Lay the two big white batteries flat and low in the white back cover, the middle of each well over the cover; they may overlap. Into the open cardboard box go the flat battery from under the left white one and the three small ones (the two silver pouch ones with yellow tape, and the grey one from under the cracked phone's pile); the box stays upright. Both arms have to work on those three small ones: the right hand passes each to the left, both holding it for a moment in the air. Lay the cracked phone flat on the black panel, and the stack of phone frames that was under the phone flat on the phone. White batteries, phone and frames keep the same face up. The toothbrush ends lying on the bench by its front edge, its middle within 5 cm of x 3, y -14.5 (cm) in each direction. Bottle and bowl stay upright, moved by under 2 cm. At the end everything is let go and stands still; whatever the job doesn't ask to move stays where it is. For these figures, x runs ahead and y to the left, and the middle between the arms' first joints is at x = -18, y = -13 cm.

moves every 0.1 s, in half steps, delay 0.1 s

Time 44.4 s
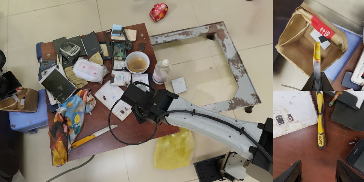C571 R512674288491597521587498549041 L386663299475597504574517565006

L484500496498500506494
L490500498
L496502499
hold
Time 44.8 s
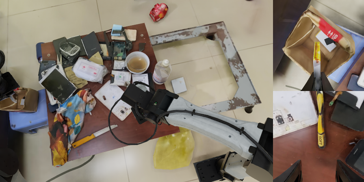C571 R512674288491597521587498549041 L383663299472596502573520565006

hold
hold
R501526509499496502500 L496522500497500497494
R501550520499492502500 L490546498493502495494
R511580522495490496500 L484576496491502494494
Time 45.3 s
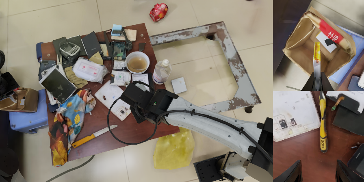C571 R510674289488597522587499549041 L383663299471596502573520565006

R526604515492490488500 L481598493492502493494
R525594508489492489500 L487600484490502492494
R522576498490492492500 L493596480490502492494
R517552496491494494500 L500576483492502493494
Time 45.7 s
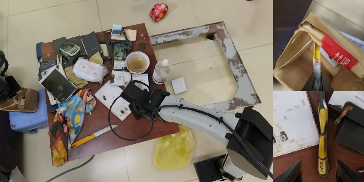C571 R508686295487596524585499552041 L377676300471596502573521565006

R518542492491496494500 L504564484492502493494
R518540492491498494500 L508544486492502493494
R517538494491498494500 L510530487494502493494
R521534491491498494500 L511522487494500493494
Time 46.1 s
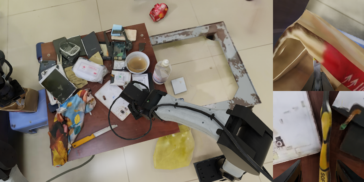C571 R507690296486596524584499554041 L376683300471596501573521564006

R521526491491500494500 L511518487496500494494
R521520491493500497500 L511518487496500494494
R521518491493500497500 L511518487496500494494
R522520489491500496500 L510512491498500495494
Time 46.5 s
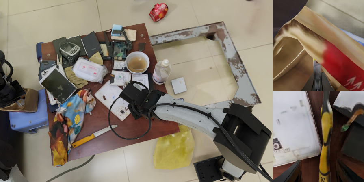C571 R507692296487596523584499554041 L376684299472596500574522564006

R522520487491500494500 L508508497
R519516490493498495500 L504504500
R513512490495498496500
R509506495
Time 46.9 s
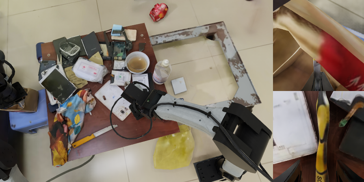C571 R509693295488597521584499554041 L377686298474596499574521564006

R505504498
R503502497
hold
hold
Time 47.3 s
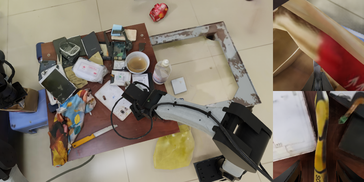C571 R510694295488597520584499554041 L377686298474597499574521564006

hold
hold
R500500500500500500465 L500498500500500500516
R500500500500500500465 L500498500500500500516
